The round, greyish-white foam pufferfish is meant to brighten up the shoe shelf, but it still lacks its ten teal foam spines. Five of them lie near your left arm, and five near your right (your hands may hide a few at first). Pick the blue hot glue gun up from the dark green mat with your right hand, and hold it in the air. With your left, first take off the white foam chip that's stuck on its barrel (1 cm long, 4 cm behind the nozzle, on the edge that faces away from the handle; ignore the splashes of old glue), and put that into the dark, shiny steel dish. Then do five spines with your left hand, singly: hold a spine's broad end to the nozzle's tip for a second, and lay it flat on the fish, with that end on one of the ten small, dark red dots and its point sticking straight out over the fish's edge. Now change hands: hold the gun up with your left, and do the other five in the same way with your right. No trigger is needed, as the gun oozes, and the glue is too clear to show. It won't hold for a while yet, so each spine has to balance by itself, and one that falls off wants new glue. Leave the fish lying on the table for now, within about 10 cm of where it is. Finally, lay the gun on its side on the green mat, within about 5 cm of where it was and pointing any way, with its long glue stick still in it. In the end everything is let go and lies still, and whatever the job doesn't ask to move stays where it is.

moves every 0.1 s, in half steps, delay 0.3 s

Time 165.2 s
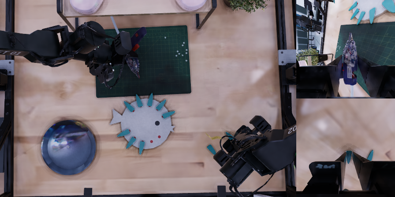C586 R563707233500600501427500431014 L487695292575566498437572471033

R497498500496614498500
R499500498496612498500
R499498498496612498500
R499498498497614497500
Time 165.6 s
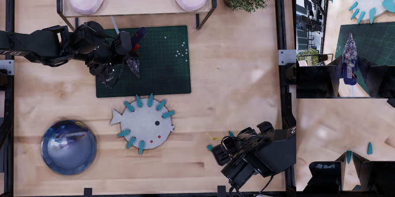C586 R563705233500600501406500465014 L487695292575566498437572471033

R498500501497614497500
R500500500496612498500
R500500500496612498500
R499498498496612498500
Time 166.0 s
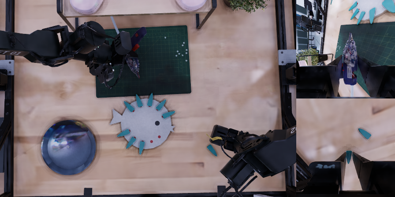C586 R563705233500600501409500541014 L487695292575566498437572471033

R499498498497568500500
R499498498500522500500
hold
hold
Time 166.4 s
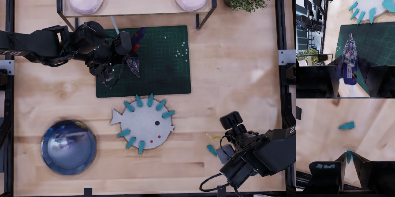C586 R563705233500600500462500592014 L487695292575566498437572471033

hold
hold
R480496501500508503500
R432492510503530513500
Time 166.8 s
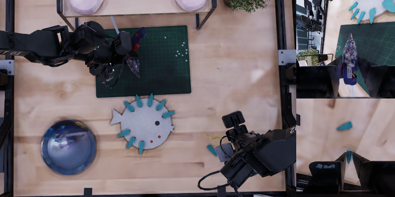C586 R563705233500600501464500593014 L487695292575566498437572471033

R371486527508558525500
R318478554510584536500
R289472588510600543500
R288468623510606546500
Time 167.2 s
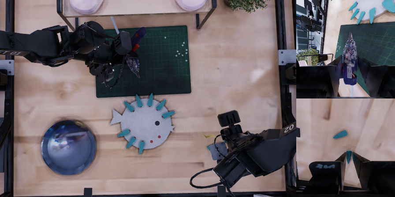C586 R558704233497600501471498596014 L487695292575566498437572471033

R307468649511602548500
R343470655510590543500
R386476638510574536500
R434484589506546523500
